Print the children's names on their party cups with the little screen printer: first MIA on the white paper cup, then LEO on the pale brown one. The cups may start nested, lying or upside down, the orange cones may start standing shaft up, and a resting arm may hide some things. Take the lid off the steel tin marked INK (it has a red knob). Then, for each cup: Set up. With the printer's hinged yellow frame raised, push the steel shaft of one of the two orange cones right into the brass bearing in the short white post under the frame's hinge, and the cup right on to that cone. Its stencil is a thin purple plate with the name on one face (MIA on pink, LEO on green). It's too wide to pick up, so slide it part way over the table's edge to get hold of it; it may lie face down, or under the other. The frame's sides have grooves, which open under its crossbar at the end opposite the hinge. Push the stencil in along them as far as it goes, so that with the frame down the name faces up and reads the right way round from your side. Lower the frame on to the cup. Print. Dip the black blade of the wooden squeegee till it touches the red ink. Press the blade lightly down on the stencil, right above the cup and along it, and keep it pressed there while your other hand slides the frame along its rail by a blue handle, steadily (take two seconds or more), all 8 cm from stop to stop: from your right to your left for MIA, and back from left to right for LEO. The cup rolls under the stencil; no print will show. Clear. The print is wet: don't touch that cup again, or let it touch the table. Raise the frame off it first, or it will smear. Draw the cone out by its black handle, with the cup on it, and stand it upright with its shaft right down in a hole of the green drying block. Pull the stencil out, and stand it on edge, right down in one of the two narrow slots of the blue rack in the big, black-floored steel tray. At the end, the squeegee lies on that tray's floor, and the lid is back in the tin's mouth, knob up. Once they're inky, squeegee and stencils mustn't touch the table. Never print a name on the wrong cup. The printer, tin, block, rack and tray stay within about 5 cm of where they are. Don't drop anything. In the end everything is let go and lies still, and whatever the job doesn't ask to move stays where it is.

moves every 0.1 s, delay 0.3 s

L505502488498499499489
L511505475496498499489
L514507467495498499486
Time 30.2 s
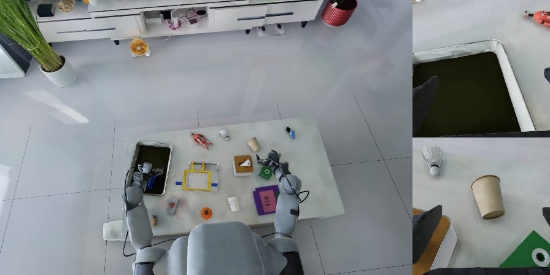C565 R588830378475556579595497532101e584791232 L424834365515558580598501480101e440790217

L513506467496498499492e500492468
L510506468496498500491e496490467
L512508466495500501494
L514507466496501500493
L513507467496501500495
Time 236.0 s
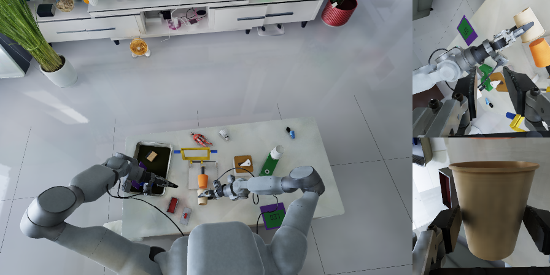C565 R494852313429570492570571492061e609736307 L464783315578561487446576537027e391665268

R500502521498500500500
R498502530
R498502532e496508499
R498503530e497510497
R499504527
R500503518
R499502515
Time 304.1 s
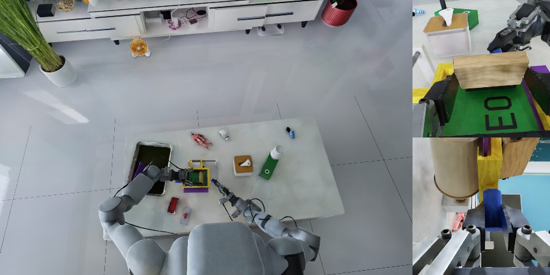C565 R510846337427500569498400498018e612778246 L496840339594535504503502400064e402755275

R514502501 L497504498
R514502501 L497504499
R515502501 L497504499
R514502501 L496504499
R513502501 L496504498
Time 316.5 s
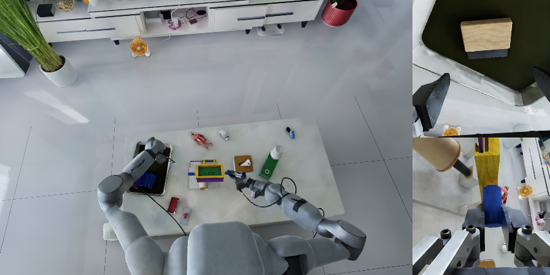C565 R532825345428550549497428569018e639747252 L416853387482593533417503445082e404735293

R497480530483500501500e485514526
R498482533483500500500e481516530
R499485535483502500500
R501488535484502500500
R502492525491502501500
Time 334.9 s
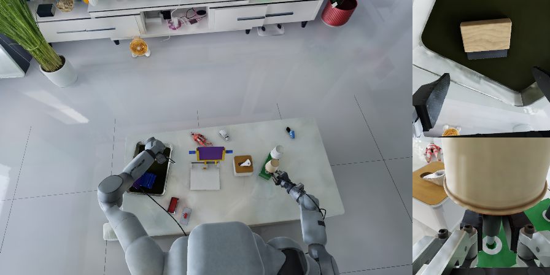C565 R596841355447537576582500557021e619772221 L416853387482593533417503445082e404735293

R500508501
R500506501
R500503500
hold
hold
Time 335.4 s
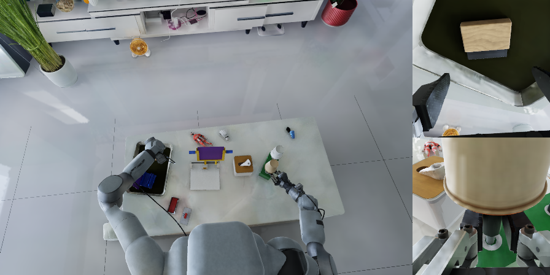C565 R596844355447536577582500557021e617773223 L416853387482593533417503445082e404735293

hold
R500507500 L512491498498496496492
R500512500 L523483496496491491492
R500515501 L530475499497490489490
R500515501 L529474499497489490494
R500509501500501500516 L528475498497489490493
R500504500500501500516 L530475499497490489495
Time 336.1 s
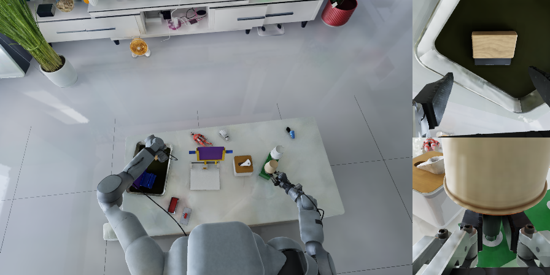C565 R596848355447537576582500557021e616774224 L423849385488596526423508436074e404733293

R506499492500500500514 L529475498497490489494
R512497484500500500505 L528475498497490489500
R516495479 L528476497497491488495
R515494479 L528476497496491488500
R515494479 L527476497496490489500
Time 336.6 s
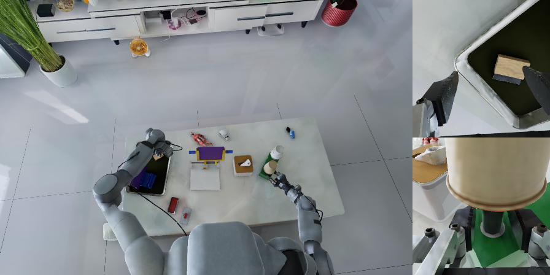C565 R597850354447536577582500557036e616775225 L436838382500598519438515423065e403731293

R515495480 L529475498496490489500e500503499
R509497488 L529475497496491489495e500503499
R504498496 L529477496495491488495
R500497501 L528477495494491488494
R500498501 L527477495494491489500
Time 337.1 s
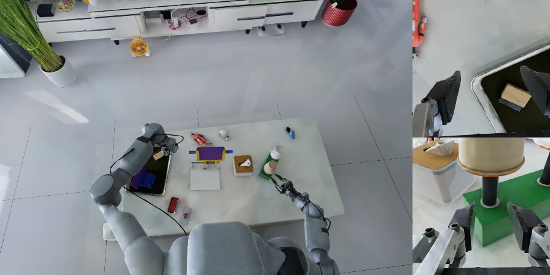C565 R604848344447537577582500557036e619771218 L450827380518598512455519413061e402731293

L527477495494491490500
L529477495494492489500
L530476495494492489495
L529476494493492489495e499493502
L529476494493493489494e499492503
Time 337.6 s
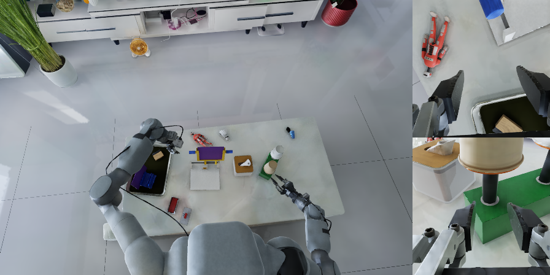C565 R604847343447537577582500557036e619770217 L464815376535593506474516405055e402731293

L525476496493493490500
L526476495492492489494
L528476496492492488500
L517487497495496493500
L515489498495497494495e502495504
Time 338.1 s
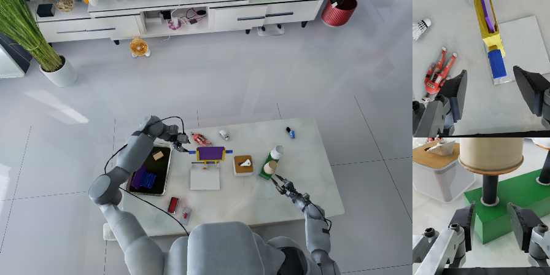C565 R604847343447537577582500557036e619770217 L480801373554584500493505400047e403729294

L518487499494496492495e503494505
L517487501494496493500
L510493501497498496500
L509494501497498497491
L511494501496498496491
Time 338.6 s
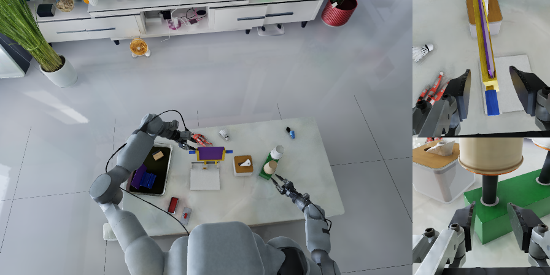C565 R604847343447537577582500557036e619770217 L488795372564576496500495400040e404729294

L512495501496498495494
L509497501496499496500e504494505
L507497501497499497500e503492506
L505498503498499498500
L507497502497499498500
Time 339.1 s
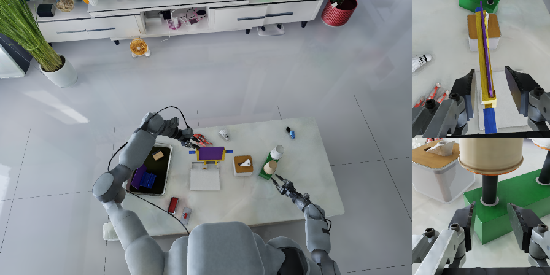C565 R604847343447537577582500557036e619770217 L493791372570571494502489401031e406730296

L507497501497499498500
L505497500
L502499500
hold
hold
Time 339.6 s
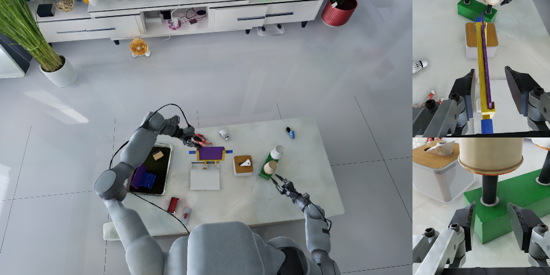C565 R604847343447537577582500557036e619770217 L496790372573568492504484401031e408729298

L511508499
L518516498
L518515497499500499500
L514513497
L512511499
L512511498
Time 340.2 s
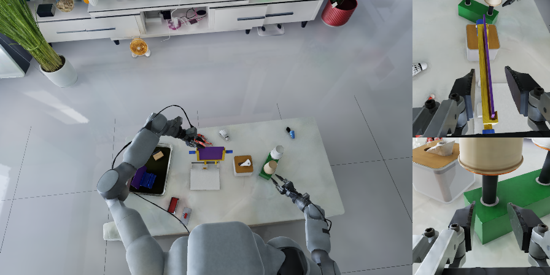C565 R604847343447537577582500557036e619770217 L500793372573568492504484401031e409730299

L507508498e503497504
L505507498e502495504
L504506500
L506505500
L507505499
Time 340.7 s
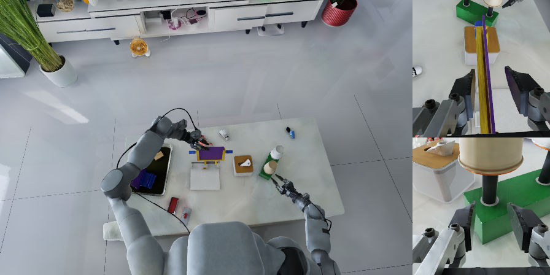C565 R604847343447537577582500557036e619770217 L505798371574567492504483402031e411732299

L506506499
L506506498
L504504499500500500469
L502502499499500500469
L501501499500501500480
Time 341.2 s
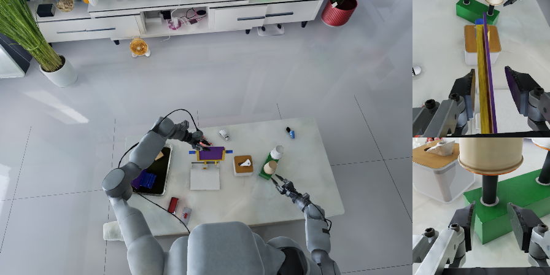C565 R604847343447537577582500557036e619770217 L507800371574567492504484401031e412732300

hold
hold
hold
hold
hold
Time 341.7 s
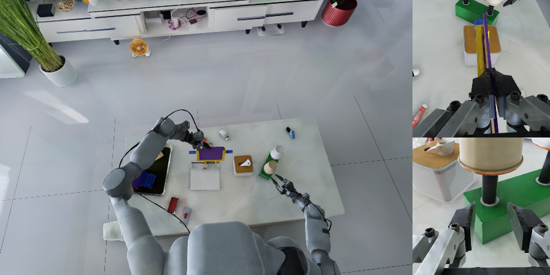C565 R604847343447537577582500557036e619770217 L508800371574567492504483401003e413732300

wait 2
L500492502
L500483503
L500469506
L501460507
L501454508
L500454508
L500454509
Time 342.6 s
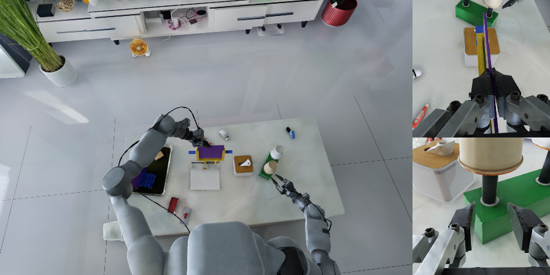C565 R604847343447537577582500557036e619770217 L508794372573568491504483402003e413729301

L500454509
L494461505498496502498
L489468500496493504498e488472496
L479482492494490506498e480473489
L471495488493489509498
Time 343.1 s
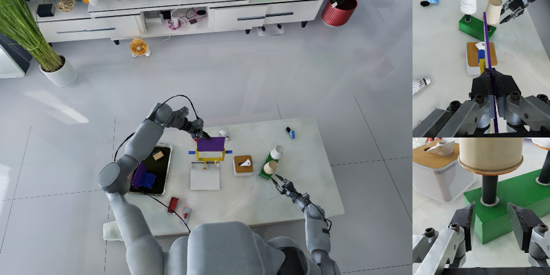C565 R604847343447537577582500557036e619770217 L507774375572568491505482402003e411720303

L469504486492489509498
L472504487493489508498
L474506489494489507498e484457486
L475507491495491507498
L477508493496493506498
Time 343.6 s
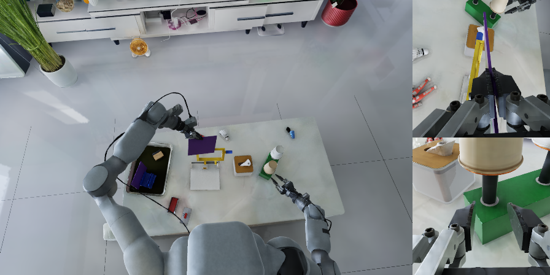C565 R604847343447537577582500557036e619770217 L496770371565576495525472407003e404710298

L486504496498496504498
L489502497499497503498e499481496
L492501497498496502498e500480496
L490502497498496503498
L492502497499497503498
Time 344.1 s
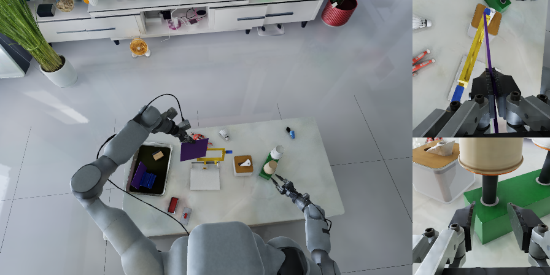C565 R604847343447537577582500557036e619770217 L486773368558581497540469414003e399695294

L494501497499497501498
L493501498499497501498
L492501498499497502498e503484498
L495500498499498501498e505482499
L497499499
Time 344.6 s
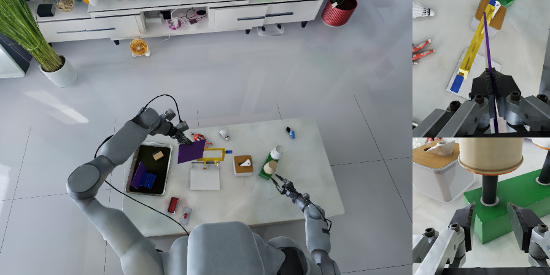C565 R604847343447537577582500557036e619770217 L483775367555583498545468417003e399689293

hold
L501498501
L502498501
L502498501
L501498501
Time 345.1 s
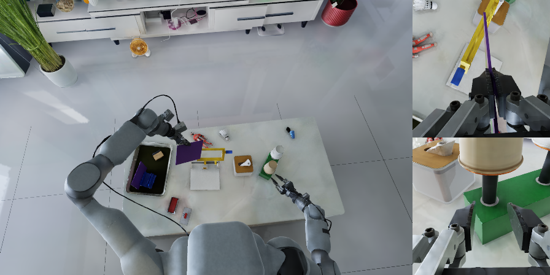C565 R604847343447537577582500557036e619770217 L481775366554584498548468418003e401684292

L501498501
L501498500
L501498500
L501498500
L501498500
L501498500
hold
Le507486502
Le514475503
L497502500
L496503500
L499502500
hold
L488506496498494504498
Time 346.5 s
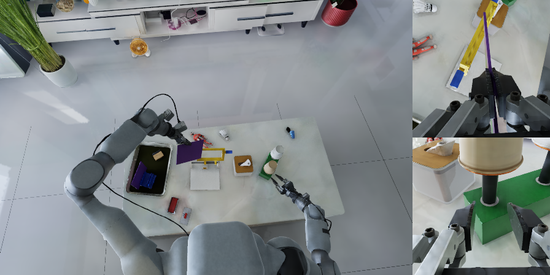C565 R604847343447537577582500557036e619770217 L481775366554584499548468418003e403678293

L476512493496489508498
L470515489495487508498e497484488
L471515488496488508498e502478490
L468517488497488509498
L470517487498488508498
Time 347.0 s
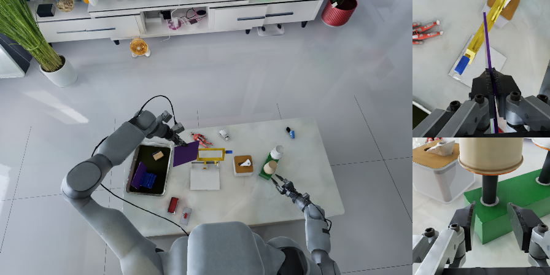C565 R604847343447537577582500557036e619770217 L474778365548588502560469427003e402676290

L470518487500488507498
L470519487501489507498e499485488
L472519487502490506498e500484489
L471520487503490506498
L473521486504490504498
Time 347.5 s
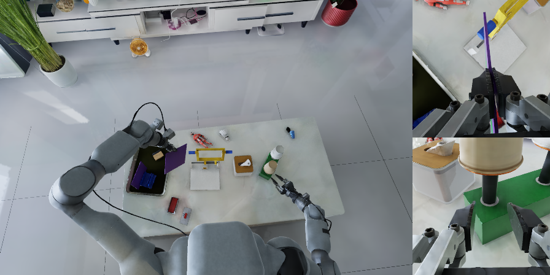C565 R604847343447537577582500557036e619770217 L459787361535593511579477443003e400669284

L474521486505491503498e494493487
L476521487507492502498e496492488
L473522487507493502498
L474523485508493500498
L475523486509494500498
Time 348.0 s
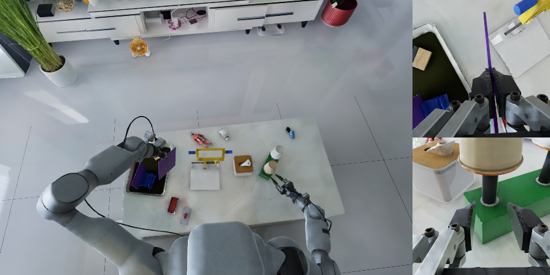C565 R604847343447537577582500557036e619770217 L447796358526594524588488454003e396667277

L476523485509494499498
L477523486510494499498
L476524484510495499498
L477524483510495498498
L474523484510495497498
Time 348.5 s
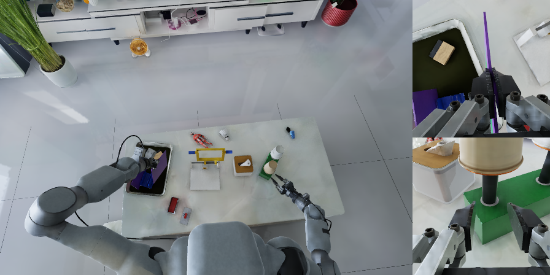C565 R604847343447537577582500557036e619770217 L432806354521587545593496464003e386673266

L474523483510495497498
L473521483510495498498
L474519483508496499498
L482514487504497500498
L485511490503498500498e493517481
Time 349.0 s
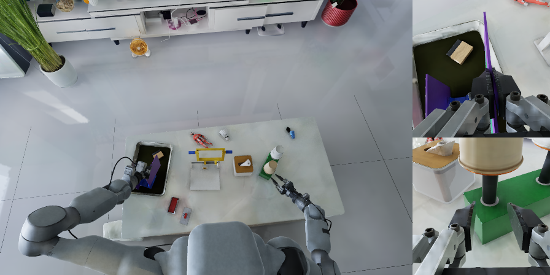C565 R604847343447537577582500557036e619770217 L420816348520575563596499470003e378685254

L487508492504498500498e493518479
L486509491504497499498
L490506494503498500498
L492505495
L496506497
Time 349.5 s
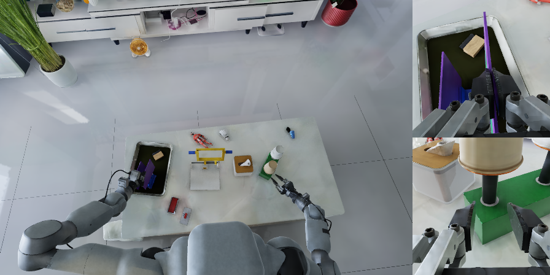C565 R604847343447537577582500557036e619770217 L413820344518570569597500474003e374692246

L498508498e499508500
L500509499e500507503
L500509499
L500508499
L500505500
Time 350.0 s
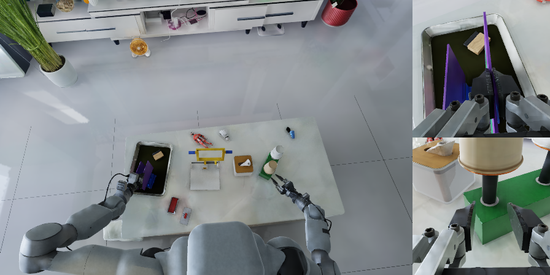C565 R604847343447537577582500557036e619770217 L411823342517568571597501476003e374695245

L499502500
hold
hold
hold
L499502500501500500498
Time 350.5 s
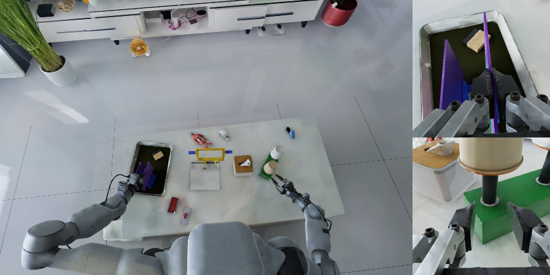C565 R604847343447537577582500557036e619770217 L411825342517569571597501476003e374696247

L499503500
L499505499501501500498
L499504500
L499506499
L500507499
L501508499
L501509499
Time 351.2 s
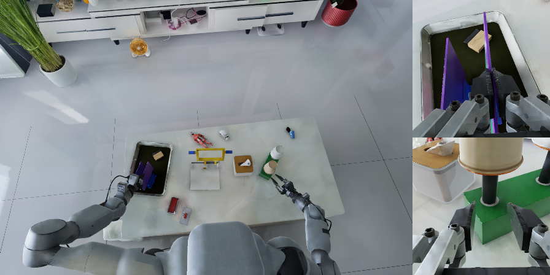C565 R604847343447537577582500557036e619770217 L410827342517567572597501475003e374697248

L500508500
L500508500
L500505500
L500503500
hold
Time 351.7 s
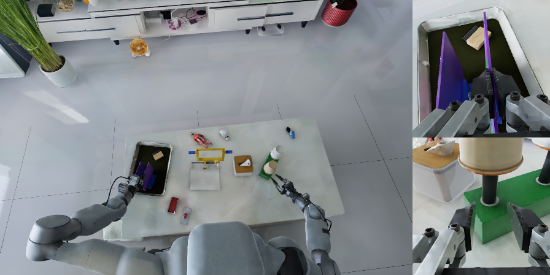C565 R604847343447537577582500557036e619770217 L410830342518567572597501475003e375698252

hold
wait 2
L500506500
L500511500
L499515499
L499516499
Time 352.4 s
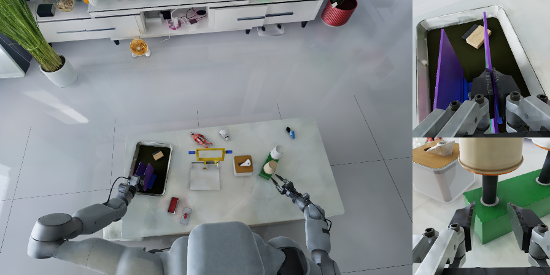C565 R604847343447537577582500557036e619770217 L410831342518567572597501475003e375699254

L500510499500500500522
L500505498500500500522e499505498
L500501499500500500518
L499501499500500500505
hold
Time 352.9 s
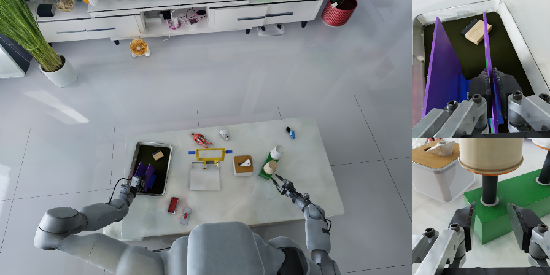C565 R604847343447537577582500557036e619770217 L410837343518567572597501475019e376702259

L499501498
hold
L498493491
L496485483
L495477477
L496472477
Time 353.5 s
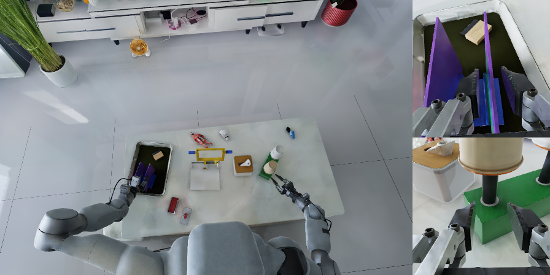C565 R604847343447537577582500557036e619770217 L410836342518567572597502475024e375702254

L499468481500500499518
L500476492501499498518e508546398
L495472488500501501513e519566370
L497483489e518578372
L499488491e517581375
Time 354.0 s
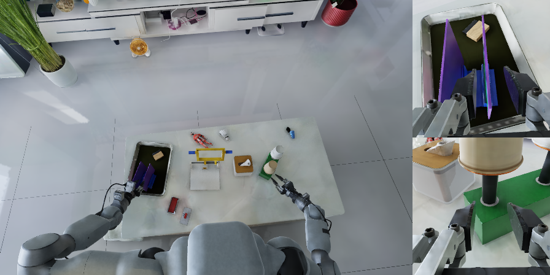C565 R604847343447537577582500557036e619770217 L408826333518567572597501475034e372698237

L495493489e516587370
L494492489e516587370
L494492490e516587370
L494491491e516587370
L494491491e516587370
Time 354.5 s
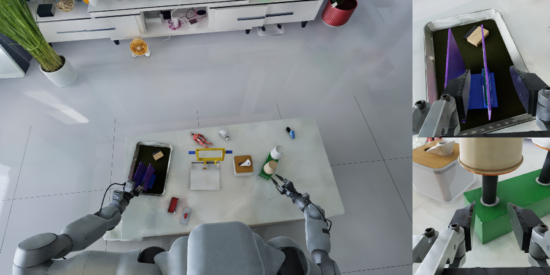C565 R604847343447537577582500557036e619770217 L408822332518566573597501474041e373693237

L493491491e516587370
L493491491e516587370
L493491492e516587370
L493491492e516587370
L493491492e516587370
L493491492e516587370
L500500500e500499502
L500502501498498502500e501496509
L501504503496497504500e503493519
L508508503494496504500e505492529
L517513501492496505500e507494539
L530520494490497505500e510498547
L545526487488498504500e513505553
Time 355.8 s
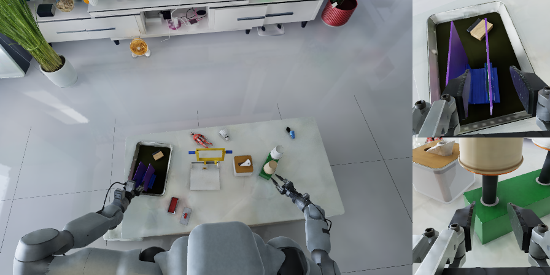C565 R604847343447537577582500557036e619770217 L407824333511571569598505480041e375691245

L558533476485500503500e516515556
L571536464484501502500e519525556
L579535452483502501500e522534553
L584533440482503499500e524540547
L582526435482504498500e524544539
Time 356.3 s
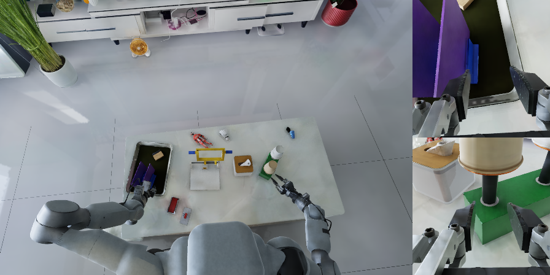C565 R604847343447537577582500557036e619770217 L423836326500584554598510484041e381694266

L575519434483504498500e523544530
L564511441486504497500e520540522
L549505453490504497500e516531514
L530501472494503498500e510520508
L514500489e504509503
